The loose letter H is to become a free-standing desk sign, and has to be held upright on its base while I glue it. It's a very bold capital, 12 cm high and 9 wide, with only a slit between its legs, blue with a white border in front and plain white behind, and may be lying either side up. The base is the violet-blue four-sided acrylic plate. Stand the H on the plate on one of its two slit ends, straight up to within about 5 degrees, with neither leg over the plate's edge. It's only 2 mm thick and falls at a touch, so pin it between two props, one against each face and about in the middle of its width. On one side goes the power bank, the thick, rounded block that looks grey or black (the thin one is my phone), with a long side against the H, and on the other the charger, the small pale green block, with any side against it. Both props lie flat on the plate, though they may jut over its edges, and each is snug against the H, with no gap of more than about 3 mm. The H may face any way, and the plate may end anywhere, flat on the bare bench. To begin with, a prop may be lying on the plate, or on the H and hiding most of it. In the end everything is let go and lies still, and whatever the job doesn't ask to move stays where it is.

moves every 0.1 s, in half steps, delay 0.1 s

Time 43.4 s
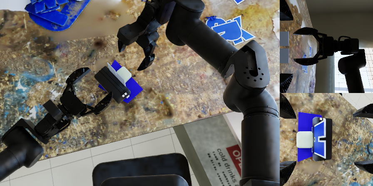C576 R493739340464587466432501573089e565665295 L474722321572500569569501428106e386681221

L504492503
L504494503
L502496500
hold
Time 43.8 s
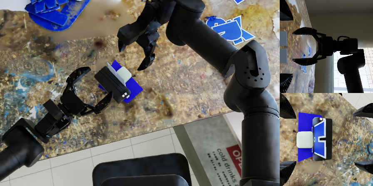C576 R493739340464587466432501573089e565665295 L474721322573499569569501427106e386681222

hold
hold
hold
hold
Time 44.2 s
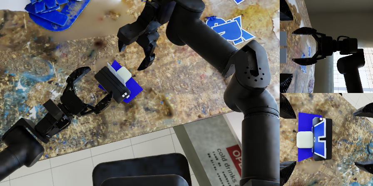C576 R493739340464587466432501573089e566665295 L474721322573499569569501427106e386681222

hold
hold
hold
hold
